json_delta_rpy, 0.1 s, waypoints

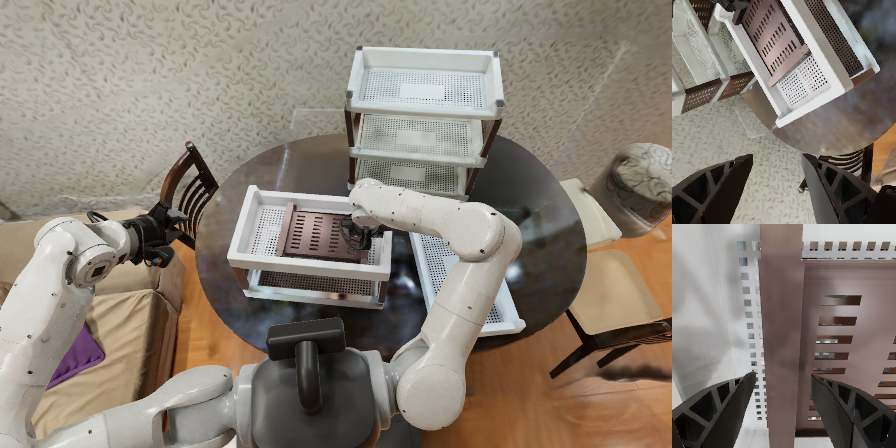R 488 -173 259, 25 -6 -97, 22 98 0, 41. L 369 268 548, 62 -33 -71, -43 61 -67, 37. Camera -152 -41 1256, 56 -4 -82, -10 -99 -2

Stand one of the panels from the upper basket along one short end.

{"right": {"position": {"x": 2.1, "y": -0.6, "z": -7.4}, "rotation": {"roll": 0.3, "pitch": -0.1, "yaw": -0.1}, "grip": 0.00}, "left": {"position": {"x": -0.4, "y": 0.7, "z": 0.7}, "rotation": {"roll": -0.9, "pitch": 0.0, "yaw": 0.2}, "grip": 0.48}}
